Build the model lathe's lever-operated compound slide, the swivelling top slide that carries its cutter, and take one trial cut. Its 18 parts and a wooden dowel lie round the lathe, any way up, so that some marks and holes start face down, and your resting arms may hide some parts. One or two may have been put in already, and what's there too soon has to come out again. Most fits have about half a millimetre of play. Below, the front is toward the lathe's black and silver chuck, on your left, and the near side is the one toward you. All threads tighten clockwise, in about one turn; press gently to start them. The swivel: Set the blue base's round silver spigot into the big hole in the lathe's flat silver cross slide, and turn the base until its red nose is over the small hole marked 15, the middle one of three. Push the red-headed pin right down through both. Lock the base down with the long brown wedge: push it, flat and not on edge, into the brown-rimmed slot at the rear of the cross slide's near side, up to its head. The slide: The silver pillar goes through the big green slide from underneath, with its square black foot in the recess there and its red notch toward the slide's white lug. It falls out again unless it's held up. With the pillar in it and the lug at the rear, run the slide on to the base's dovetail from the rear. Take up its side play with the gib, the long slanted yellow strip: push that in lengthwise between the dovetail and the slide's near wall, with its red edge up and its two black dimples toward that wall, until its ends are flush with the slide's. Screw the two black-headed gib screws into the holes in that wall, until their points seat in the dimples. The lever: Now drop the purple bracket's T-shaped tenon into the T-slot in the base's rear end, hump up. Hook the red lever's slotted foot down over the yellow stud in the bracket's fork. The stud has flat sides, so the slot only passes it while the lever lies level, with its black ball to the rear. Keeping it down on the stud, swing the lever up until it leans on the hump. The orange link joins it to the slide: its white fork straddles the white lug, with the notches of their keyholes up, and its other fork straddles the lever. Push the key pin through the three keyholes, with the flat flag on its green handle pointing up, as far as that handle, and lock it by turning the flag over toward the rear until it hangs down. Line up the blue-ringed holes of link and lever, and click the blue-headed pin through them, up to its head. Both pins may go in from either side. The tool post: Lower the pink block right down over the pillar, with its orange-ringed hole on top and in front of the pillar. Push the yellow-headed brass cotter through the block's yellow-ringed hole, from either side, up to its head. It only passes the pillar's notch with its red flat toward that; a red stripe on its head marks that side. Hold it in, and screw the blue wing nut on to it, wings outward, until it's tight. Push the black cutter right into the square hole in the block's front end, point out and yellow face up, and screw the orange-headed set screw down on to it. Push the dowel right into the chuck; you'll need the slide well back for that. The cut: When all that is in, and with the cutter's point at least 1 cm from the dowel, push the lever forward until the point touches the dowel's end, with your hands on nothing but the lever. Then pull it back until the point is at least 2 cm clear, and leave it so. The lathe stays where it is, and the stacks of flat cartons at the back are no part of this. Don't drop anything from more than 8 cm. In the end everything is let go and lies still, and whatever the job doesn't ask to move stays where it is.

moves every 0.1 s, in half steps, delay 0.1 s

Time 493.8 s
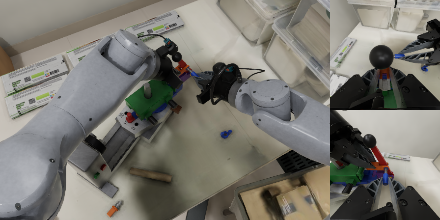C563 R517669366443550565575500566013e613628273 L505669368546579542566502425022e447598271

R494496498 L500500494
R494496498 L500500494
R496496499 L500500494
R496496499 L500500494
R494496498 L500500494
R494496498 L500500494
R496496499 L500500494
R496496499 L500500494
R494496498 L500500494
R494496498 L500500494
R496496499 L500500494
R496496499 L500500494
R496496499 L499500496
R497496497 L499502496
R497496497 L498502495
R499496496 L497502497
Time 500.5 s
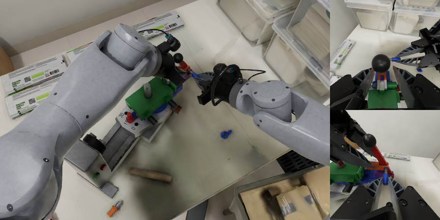C563 R517669365442550565575500566013e613628272 L506664367547578540565500424043e446596271

R498494499 L493466508
R498494499 L491472507
R497494501 L491472507
R497494501 L493474508
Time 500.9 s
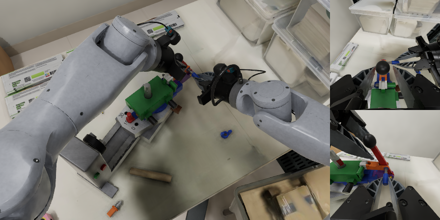C563 R517669365442550565575500566013e613628272 L506658367548577542566500425043e444593271

R497494501 L491478507
R498494499 L492480506
R498494499 L494482506
R497494501 L493482508
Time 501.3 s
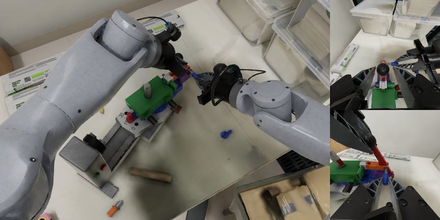C563 R517669365442549565575500566013e613628272 L507656367548577542566500425043e444592271

R497494501 L491482507503498499500
R498494499 L494482506
R498494499 L492486506
R498494499 L491490507
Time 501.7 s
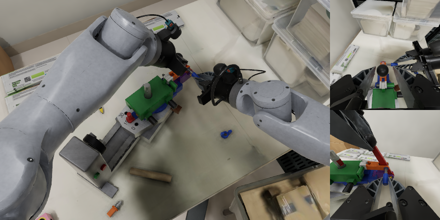C563 R517669366442549565575500566013e613628272 L507654367548577542565500424043e444591271

R498496499 L491492507
R498496499 L491492507
R498496499 L491492507
R498496499 L492492506
R498496499 L494492506
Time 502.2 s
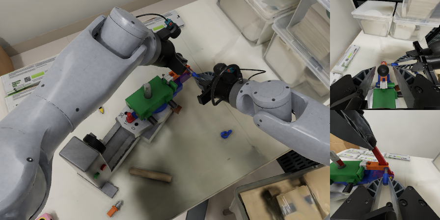C563 R517668366442549565575500566013e613628272 L507654368548577542566500425043e443591271

R498496499 L494492506
L494492506
L494494506
L494492506
L494492504
L494494504
L494494506
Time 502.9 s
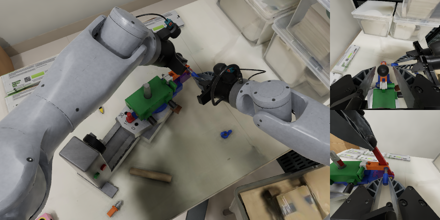C563 R517668365442549565575500566013e613628272 L507654368548577542566500425043e443591271

L492492506
L494492506
L494492506
L492492506
L494494506
L494492506
L494492506501498498492
L494494504501498498492
L494494506
L494494506
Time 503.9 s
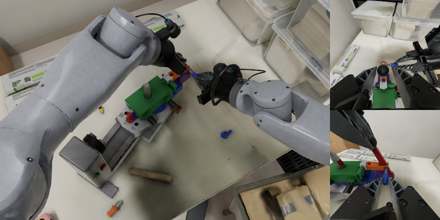C563 R517668365442549565575500566013e613628272 L507653368548577542566500425037e443591271

L494494506
L494494504
L494492504
L494492506
L491494507
L492494506
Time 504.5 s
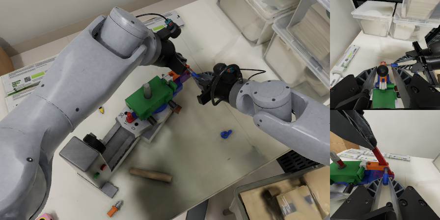C563 R517668365442549565575500566013e613628272 L507653368548577542566500425037e443591271

L492494506
L492494506500498500464
L492494506500496500464
L494494504502498501473
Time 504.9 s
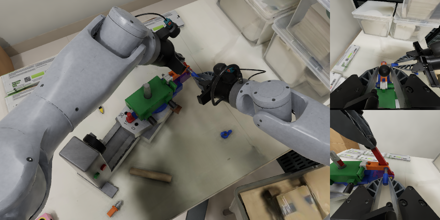C563 R517668365442549565575500566013e613628272 L506653368548577542566500425028e443591271

L494494504502498501473
L494494504501498498473
L495492507
L495492507
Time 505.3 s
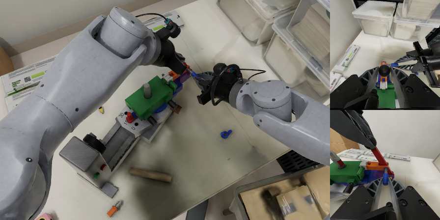C563 R517668365442549565575500566013e613628272 L506653368548577543566500425028e443591271

L497492508
L499492508
L501492509
L503490510
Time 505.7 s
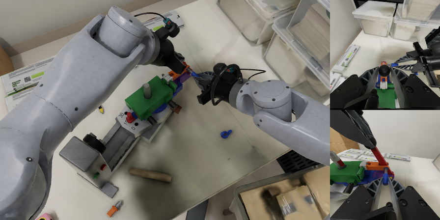C563 R517668365442549565575500566013e613628272 L506653368549577542566499425028e443591271

R499498502 L501490509
L501492509
R499500502 L501492509
R499500502 L502492507
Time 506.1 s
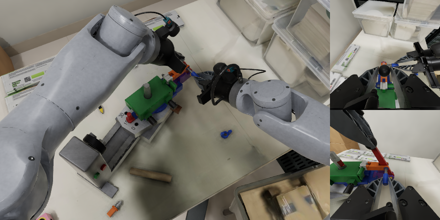C563 R517668366442549565575500566013e613628272 L506653368548577542567499426028e444591271

R499500504 L502492507
R497502503 L502492505
R497500503 L502492505
L502492505
